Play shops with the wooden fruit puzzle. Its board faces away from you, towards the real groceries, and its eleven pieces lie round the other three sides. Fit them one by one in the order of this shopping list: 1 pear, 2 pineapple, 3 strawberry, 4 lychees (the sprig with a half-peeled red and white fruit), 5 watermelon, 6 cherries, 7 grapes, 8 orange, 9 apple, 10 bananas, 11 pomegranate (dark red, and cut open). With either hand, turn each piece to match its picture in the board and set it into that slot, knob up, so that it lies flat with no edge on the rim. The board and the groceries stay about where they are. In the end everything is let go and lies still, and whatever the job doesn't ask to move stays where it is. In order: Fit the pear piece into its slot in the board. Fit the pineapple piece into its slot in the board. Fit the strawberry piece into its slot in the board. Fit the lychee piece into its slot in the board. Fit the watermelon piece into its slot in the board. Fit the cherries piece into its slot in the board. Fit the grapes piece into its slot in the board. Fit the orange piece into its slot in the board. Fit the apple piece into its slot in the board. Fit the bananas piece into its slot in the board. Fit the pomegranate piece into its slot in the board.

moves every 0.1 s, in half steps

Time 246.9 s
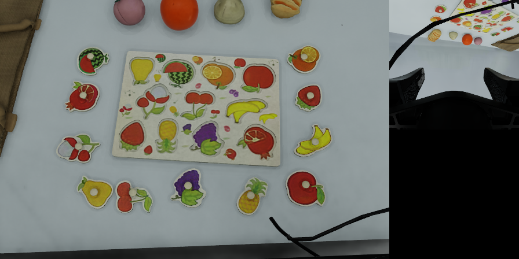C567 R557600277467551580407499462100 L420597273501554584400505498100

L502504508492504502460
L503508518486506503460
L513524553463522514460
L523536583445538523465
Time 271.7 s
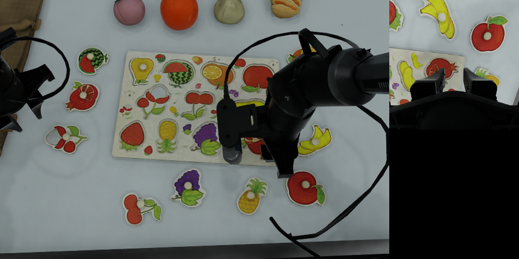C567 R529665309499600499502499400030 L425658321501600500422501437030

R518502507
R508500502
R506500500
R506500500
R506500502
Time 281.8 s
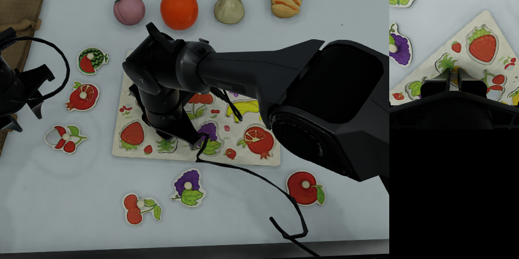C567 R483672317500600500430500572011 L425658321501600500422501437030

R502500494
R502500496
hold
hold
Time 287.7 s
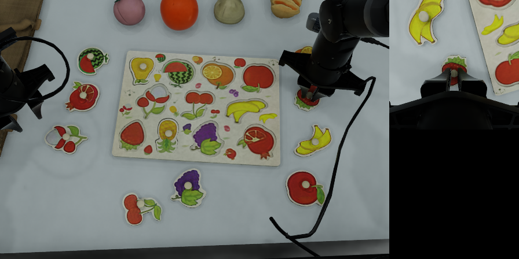C567 R549672336500600502411499546011 L425658321501600500422501437030

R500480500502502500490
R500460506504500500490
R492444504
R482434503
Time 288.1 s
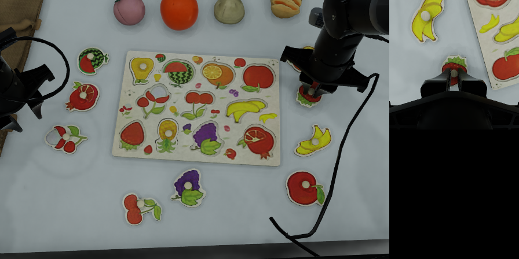C567 R549668337499600503411498546011 L425658321501600500422501437030

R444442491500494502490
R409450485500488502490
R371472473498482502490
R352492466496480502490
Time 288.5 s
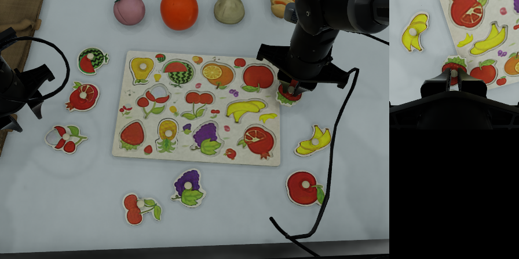C567 R535663334499600503408498539011 L425658321501600500422501437030

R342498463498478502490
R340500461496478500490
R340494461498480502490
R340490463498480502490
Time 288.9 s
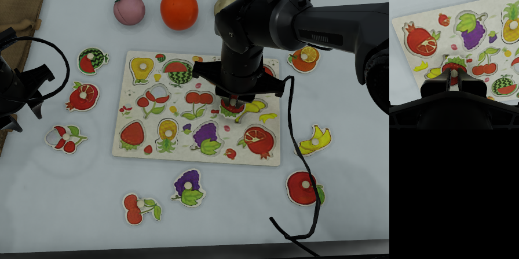C567 R510664328498600502404498527011 L425658321501600500422501437030

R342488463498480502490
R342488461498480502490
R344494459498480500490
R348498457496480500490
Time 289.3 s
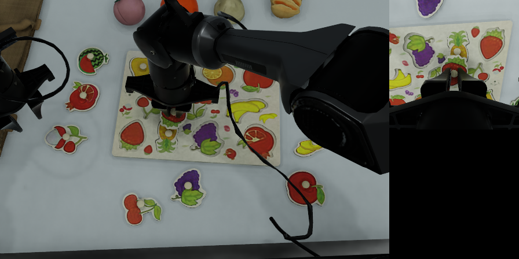C567 R484664323497600502401497514011 L425658321501600500422501437030

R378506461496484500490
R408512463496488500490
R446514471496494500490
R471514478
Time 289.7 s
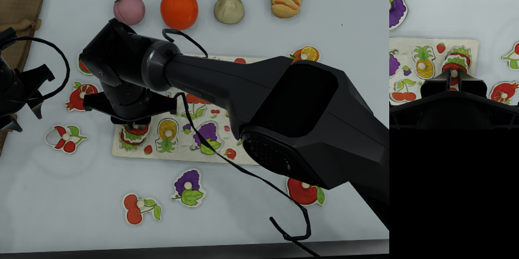C567 R471668319498600501400498507011 L425658321501600500422501437030

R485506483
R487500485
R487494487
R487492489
